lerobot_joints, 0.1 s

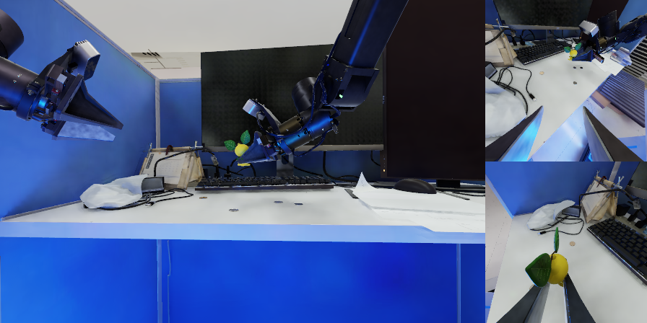R joints 17 117 69 14 -44 -25, 449 -39 95, 35 83 -44, 92 -40 -1, 17. L joints -1 72 29 11 47 15, 318 174 144, 57 -72 -39, -73 -67 17, 53. Camera -30 -33 94, 100 0 0, 0 -100 -1
{"right_j1.pos": 16.8, "right_j2.pos": 117.3, "right_j3.pos": 69.3, "right_j4.pos": 14.4, "right_j5.pos": -43.8, "right_j6.pos": -25.2, "right_grip.pos": 19, "left_j1.pos": -0.8, "left_j2.pos": 72.4, "left_j3.pos": 29.0, "left_j4.pos": 11.4, "left_j5.pos": 46.6, "left_j6.pos": 15.2, "left_grip.pos": 60}

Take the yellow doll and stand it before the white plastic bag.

{"right_j1.pos": 17.0, "right_j2.pos": 116.7, "right_j3.pos": 72.2, "right_j4.pos": 5.3, "right_j5.pos": -51.4, "right_j6.pos": -33.3, "right_grip.pos": 0, "left_j1.pos": -2.9, "left_j2.pos": 81.3, "left_j3.pos": 37.9, "left_j4.pos": 9.4, "left_j5.pos": 54.5, "left_j6.pos": 22.7, "left_grip.pos": 59}
